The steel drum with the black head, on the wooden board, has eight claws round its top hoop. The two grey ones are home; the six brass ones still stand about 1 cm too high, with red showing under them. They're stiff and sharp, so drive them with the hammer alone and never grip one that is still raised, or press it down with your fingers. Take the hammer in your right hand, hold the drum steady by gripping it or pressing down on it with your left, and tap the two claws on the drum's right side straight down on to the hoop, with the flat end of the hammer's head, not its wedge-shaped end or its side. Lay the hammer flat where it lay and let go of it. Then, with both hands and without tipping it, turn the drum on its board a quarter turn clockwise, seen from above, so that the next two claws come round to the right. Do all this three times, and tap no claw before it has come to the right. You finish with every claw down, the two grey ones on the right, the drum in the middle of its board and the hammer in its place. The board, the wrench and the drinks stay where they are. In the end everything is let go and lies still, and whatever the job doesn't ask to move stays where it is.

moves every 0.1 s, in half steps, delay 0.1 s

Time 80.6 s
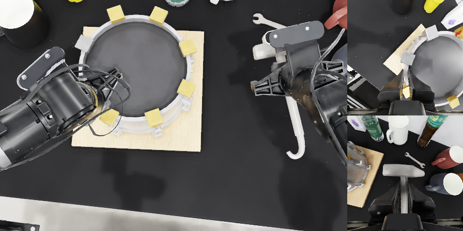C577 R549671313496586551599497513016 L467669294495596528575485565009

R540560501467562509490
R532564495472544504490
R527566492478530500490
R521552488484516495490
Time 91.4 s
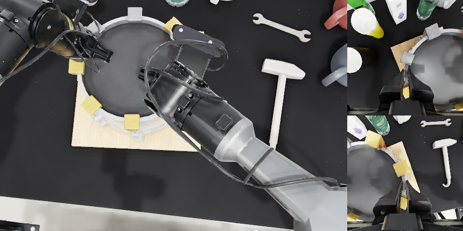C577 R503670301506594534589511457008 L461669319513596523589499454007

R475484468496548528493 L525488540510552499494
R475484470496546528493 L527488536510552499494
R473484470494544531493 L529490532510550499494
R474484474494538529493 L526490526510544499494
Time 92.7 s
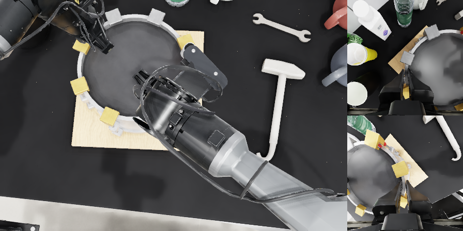C577 R498669295501595531567522429014 L465669326523595519567499426013

R492492497499508508517 L507500507504512500518
R504494500 L500506502
R508496501500496496500 L498508498
R508498501500496496500 L498510498
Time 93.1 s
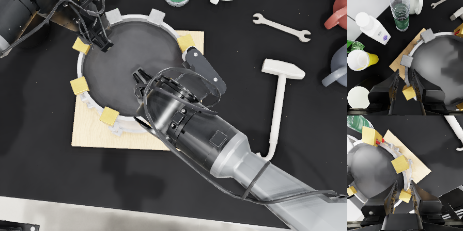C577 R496669294497595530562525425030 L466667328525595521563501422031

R508500501500496496500 L498510498
R506490498502496498500 L494496495500498502500
R505480494504496502500 L491482493504498500500
R511462491506494505500 L484454477508486497500
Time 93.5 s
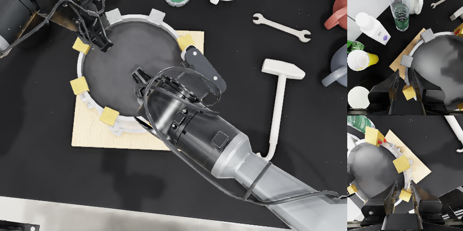C577 R496667294496595531563526427030 L466667327525595521563501422031

R519448488509492507500 L477428464512474495500
R558460497504474502500 L475430444509448491500
R595478506500458494500 L478446430503430492500
R626508520497448486500 L483472421495418488500
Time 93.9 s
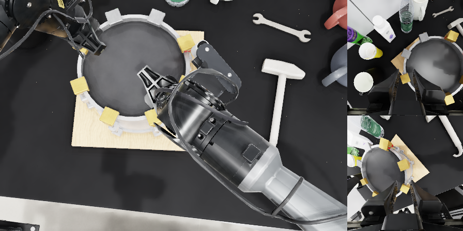C577 R503658294489594533570531436030 L463657319523592531579501439031

R633526527497446482500 L486486423493414485500
R627544536500450480500 L490496423490414481500
R624552540504456478500 L492500424488414479500
R618558548508466473500 L498502428488414477500
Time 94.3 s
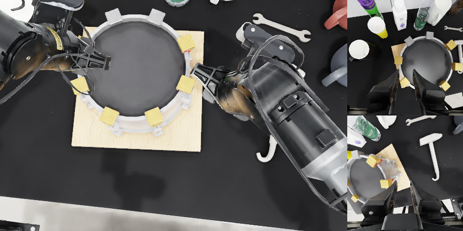C577 R525662299491595530588522458030 L463655307515593535598491482031

R615560557510474471500 L500504430486416475500
R615558561509476469500 L502504432488416475500
R618560565509476467500 L503506434488416475500
R603564552506478471500 L502512446490422479500
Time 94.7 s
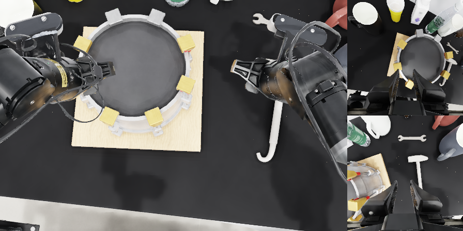C577 R544670308500594535595511471030 L466655297512593535593477529031

R586564539502480476500 L500518456493428483500
R554560524499486484500 L496530474493446493500
R533556513499492490500 L493538487492462503500
R517542507498496496500 L492528497495480506500
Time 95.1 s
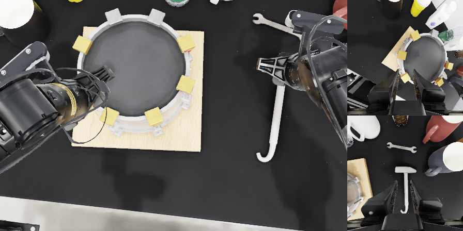C577 R554677313506593537598502480030 L467658292508593535576472559031

R510530503 L494520498497492506500
R508520501 L494514497498498506500
R506518498 L494512497498500506500
R504518498 L494510497498500506500
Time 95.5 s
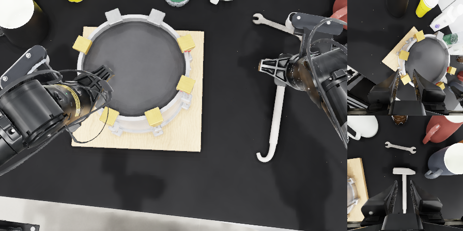C577 R555679313506593537598501481030 L467659292506594534574473562031

R502516498 L496510498
R502510500 L496508498
R502504500 L496506496
L496504498
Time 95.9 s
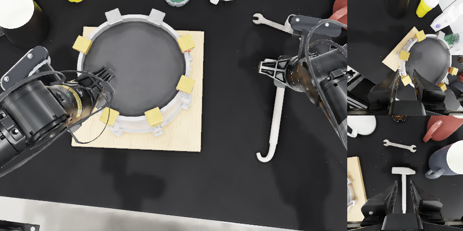C577 R555681313506593536598501480030 L467660292505594534574474562031

hold
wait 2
R500524500 L500512500498496502500
R500550502 L500524502494494504500
R500572502 L500530504493492507500
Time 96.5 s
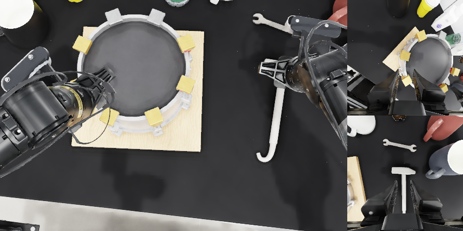C577 R555684313506593535598501481030 L466662292503594533574476563031

R500580504 L500530504493494507500
R500566504 L500524504494494504500
R500554504 L498520506496494504500
R500538504 L498516506496496504500
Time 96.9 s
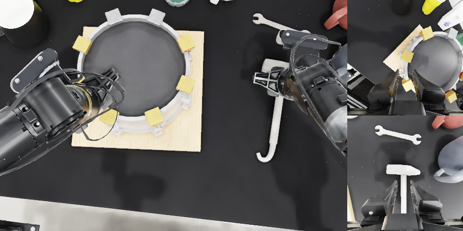C577 R555696313506594535598500481030 L467666292498596529573481566031

R500530502 L497514506
R500520502 L497510506498498502500
R500516500 L497508506
R500510500502502500492 L498506506498498500491
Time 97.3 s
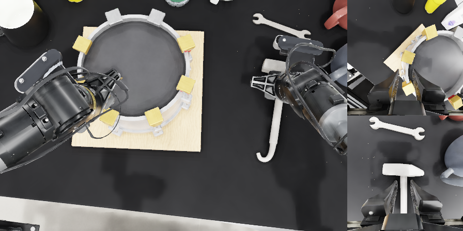C577 R555700313506593535598500481030 L467668293496596528573484566031

R500504500502502500492 L498502504500498500491
R500504500500500498495 L498500504500498500495
R500504498 L500498504
R500504498 L500498504
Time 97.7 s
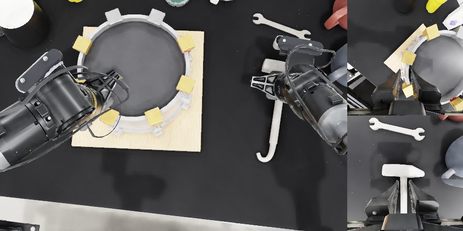C577 R556701313507593537598501481023 L467669293496596527573485567023

R500504496 L500498504
R500502496498500500477 L500498504500498498478
R500502496498500500477 L500498502500500498478
R500502496498500500486 L502498502500500500491
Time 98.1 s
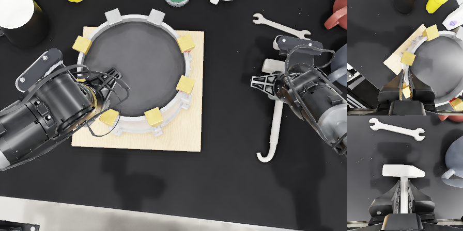C577 R555701314507593537598501481016 L467669293496596527573484567009

R500502496498502500486 L502498500500500500492
R500502496498502500486 L502498500500500500492
R500502496 L500498500500500500492
R502482498
R502462500
R492422501504482496490
R484384503511466491490
R471370514523444486490
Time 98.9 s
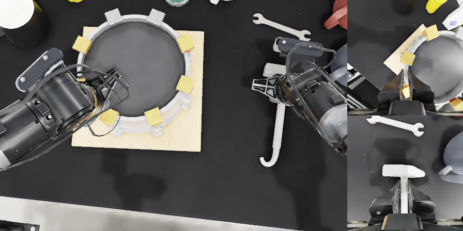C577 R557698308508595529599495487016 L467669293496596527573485567009

R460368529535428485490
R455382534543420482490
R454394532545420480490
R454400532548420476490
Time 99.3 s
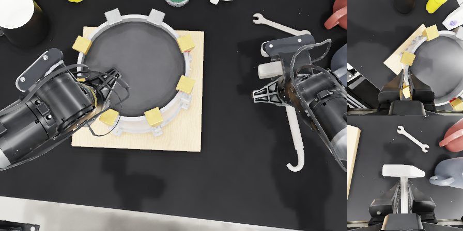C577 R552685309502591541596486525016 L467669293496596527573485567009

R457400536550422474490
R455394542556424473490
R454390546562424473490
R450382548566426474490
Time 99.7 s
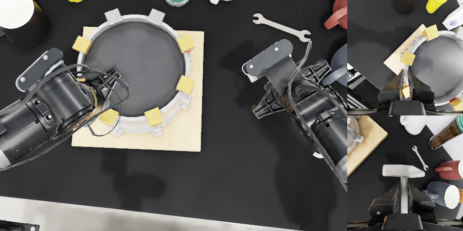C577 R547679310496583555575466557016 L467669293496596527573485567009

R444378551570428474490
R438374551574430478490
R432370552577430480490
R426364550579430483490
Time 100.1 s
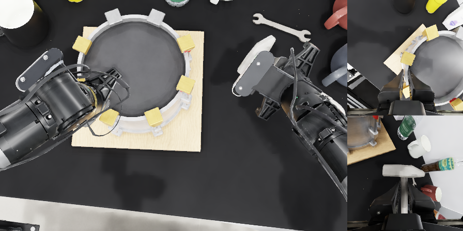C577 R541671315484569571543440568016 L467669293495596527573485567009

R422360547581430485490
R421356543585434489490
R419354537588436491490
R412354533590440495490
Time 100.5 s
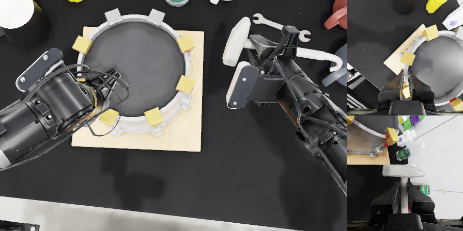C577 R531661322462547580511417554016 L467669293495596527573485567009

R408352528590442501490
R411356519585448505490
R417356513581452511490
R436374505569464514490
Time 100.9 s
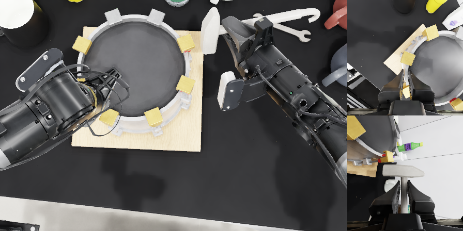C577 R519654326440524576496404527016 L467669293495596527573485567009

R452394502559472515490
R472406498543484514490
R486406501533490515490
R494404500529494516490
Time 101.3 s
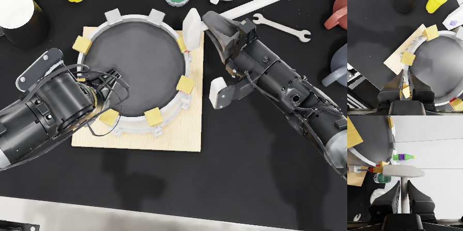C577 R513653326432515572493401514016 L467669293495596527573485567009

R494404500528496518490
R494402500528496518490
R494404498527494516490
R494414498525496516490
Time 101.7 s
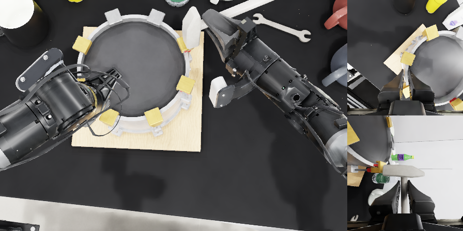C577 R513650327431510572495401510016 L467669293495596527573485567009

R498432496519496512490
R500460496511498507490
R500484498
hold
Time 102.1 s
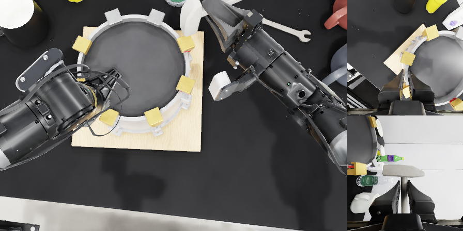C577 R512640326430500571501400501016 L467669293495596527573485567009

R500506500
R500506500
R500504500
R500506500
R500504500
R500504500
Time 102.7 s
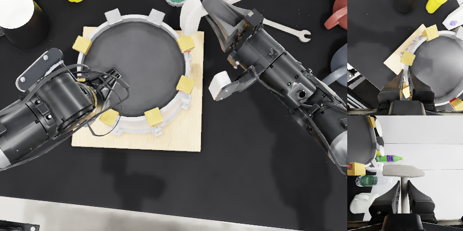C577 R512640326430500571501400501016 L467669293495596527573485567009

hold
hold
hold
hold
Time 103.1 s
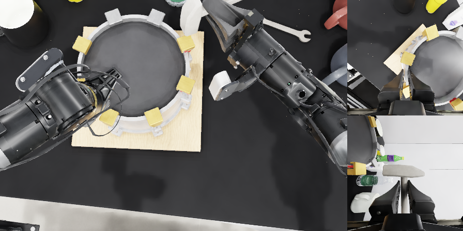C577 R512641327430501571500400502016 L467669293495596527573485567009

R498500498
R494500498
R494590498
R498680500
R498574498
R500428496
R500390496
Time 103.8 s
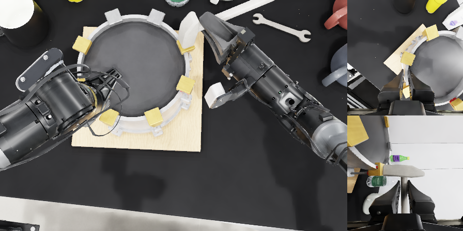C577 R513652327431502572501400504016 L467669293495596527573485567009

R496414496
R494564495
R492700497
R494592497496498494490
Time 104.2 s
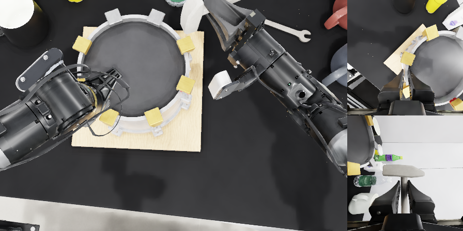C577 R512649327430497571504400499016 L467669293495596527573485567009

R500428496494500495490
R500382450496500496490
R496412404
R492470382
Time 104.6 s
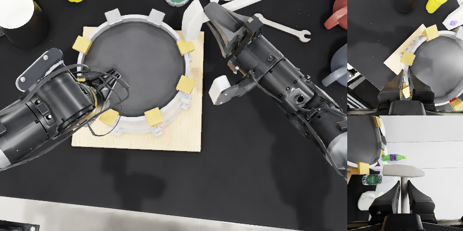C577 R513639321431499572503400501016 L467669293495596527573485567009

R491518386
R496524430496500494490
R499512468
R498592494498500494490
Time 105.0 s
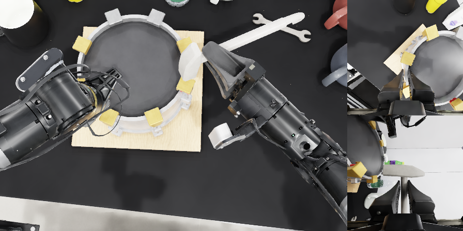C577 R512641307430501571501400503016 L467669293495596527573485567009

R496682500495500492490
R498576498498500496490
R503424494502500500490
R503390494
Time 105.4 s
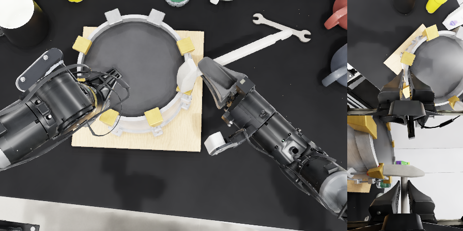C577 R512652307431504572500400505016 L467669293495596527573485567009

R498420496
R494572500498498494490
R492704505489500485490
R496592500493500491490
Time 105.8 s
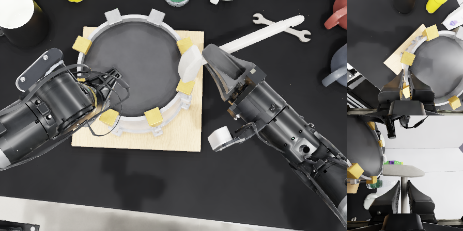C577 R511650307430501571502400503016 L467669293495596527573485567009

R503422492502500500490
R516394497490506503490
R524434504481510508490
R543508511459522511490
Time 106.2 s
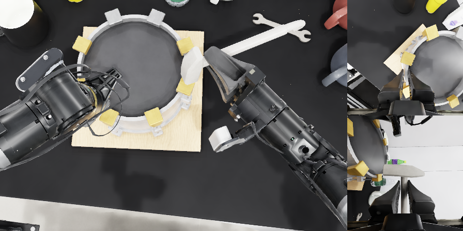C577 R514640307433501574504400506016 L467669293495596527573485567009

R557558515439532513490
R570570518429540516490
R572568516428544522490
R569564510430546526490
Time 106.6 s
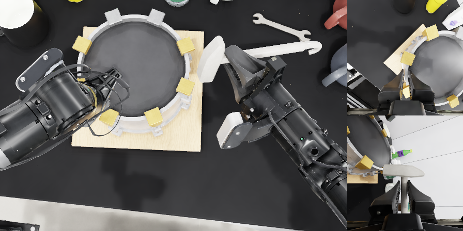C577 R524650308447525581516409539016 L467669293495596527573485567009

R565554511434548528490
R559546507438550529490
R557544505438550529490
R550544504440552529490
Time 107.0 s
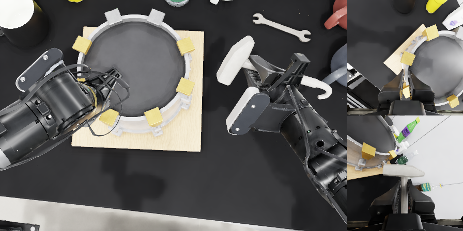C577 R534659308465549580543433560016 L467669293495596527573485567009

R548546502442554529490
R545546504444558527490
R545552504444558525490
R545550506446560523490
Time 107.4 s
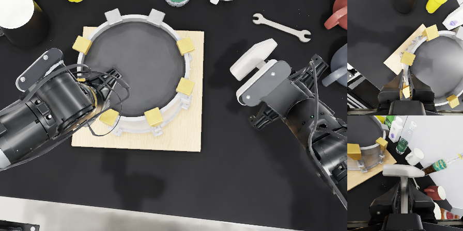C577 R540664308479568571573463557016 L467669293495596527573485567009

R545548508448562522490
R543546511452568524490
R543544511454570522490
R545546512457574520490
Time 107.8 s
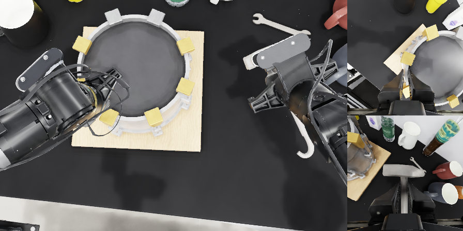C577 R545669310490582557594488533016 L467669293495596527573485567009

R547548514457576518490
R545552512463570513490
R545554508468562507490
R536558503476544502490
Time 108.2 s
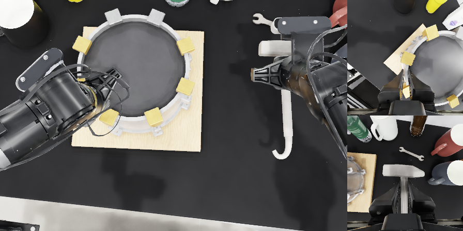C577 R550675314500590544600503494016 L467669293495596527573485567009

R530560500482530497490
R526544496485516493490
R522530494489506493490
R520518494493500491490
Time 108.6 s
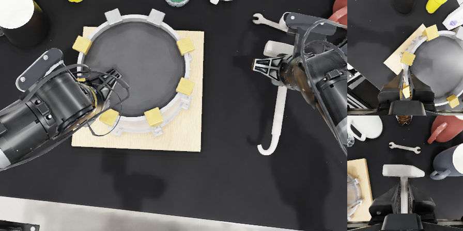C577 R552680314503592538598505480016 L467669293495596527573485567009

R518514495493498491490
R516514495493498491490
R516514495493498491490
R516514495493498493490
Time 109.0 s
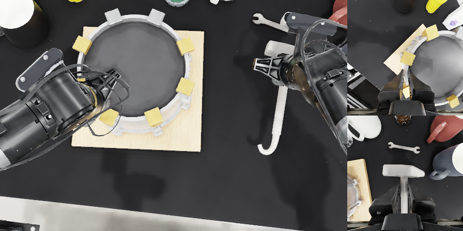C577 R553681315504592538598504480016 L467669293495596527573485567009

R511510493494500495490
R507506493
R504502496
hold
